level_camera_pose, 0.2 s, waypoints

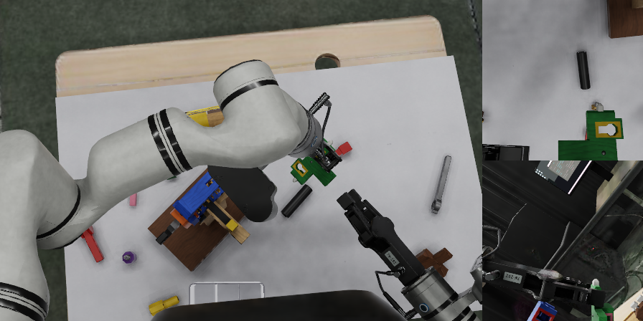R 159 776 91, -60 12 79, 50 83 25, 25. L 118 772 169, 33 94 8, -63 15 76, 32. Camera 1018, 0 98 19, 100 0 0
R540694273440512579550583525025 L529693292533594508437515576032

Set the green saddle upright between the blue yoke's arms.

R537695275440513579549584524024 L529693292533594509437515576000
